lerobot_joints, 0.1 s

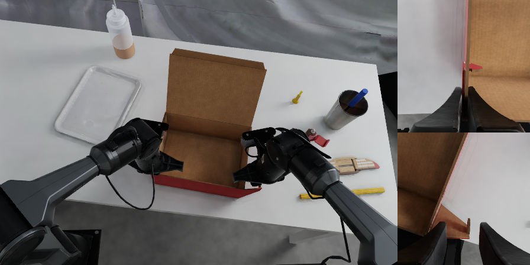R joints 25 91 -59 0 63 14, 231 -142 124, 2 1 -100, 36 -93 0, 31. L joints -38 90 -58 -1 62 -34, 223 131 94, 4 0 -100, -2 -100 0, 5. Camera -2 14 851, 42 2 -91, 14 -99 5
{"right_j1.pos": 24.5, "right_j2.pos": 91.1, "right_j3.pos": -59.2, "right_j4.pos": 0.0, "right_j5.pos": 63.4, "right_j6.pos": 13.6, "right_grip.pos": 31, "left_j1.pos": -38.1, "left_j2.pos": 90.0, "left_j3.pos": -57.8, "left_j4.pos": -1.3, "left_j5.pos": 61.5, "left_j6.pos": -34.3, "left_grip.pos": 5}

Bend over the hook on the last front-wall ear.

{"right_j1.pos": 27.1, "right_j2.pos": 90.9, "right_j3.pos": -60.7, "right_j4.pos": -0.3, "right_j5.pos": 65.2, "right_j6.pos": 28.8, "right_grip.pos": 51, "left_j1.pos": -38.1, "left_j2.pos": 90.0, "left_j3.pos": -57.8, "left_j4.pos": -1.3, "left_j5.pos": 61.5, "left_j6.pos": -34.3, "left_grip.pos": 0}
